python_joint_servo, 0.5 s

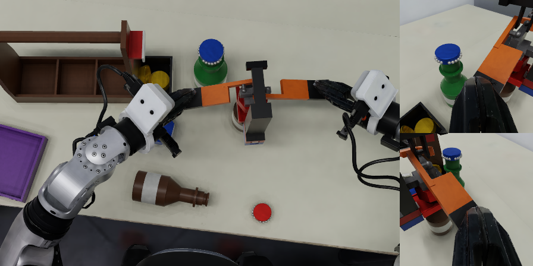R joints -50 -58 32 32 51 2 60, 381 -150 159, 46 83 -31, 88 -47 4, 0. L joints -33 39 -11 -27 -43 48 -10, 346 48 159, 71 -64 -30, -67 -74 -2, 0. Camera 80 3 967, 25 3 -97, 11 -99 0
right.servo_j([-0.867, -1.015, 0.564, 0.554, 0.893, 0.030, 1.050])
right.gripper.move(0.000)
left.servo_j([-0.578, 0.680, -0.188, -0.464, -0.746, 0.842, -0.173])
left.gripper.move(0.000)

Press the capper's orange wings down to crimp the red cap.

right.servo_j([-0.775, -0.954, 0.635, 0.557, 0.821, -0.046, 1.016])
left.servo_j([-0.483, 0.669, -0.325, -0.389, -0.643, 0.728, -0.207])
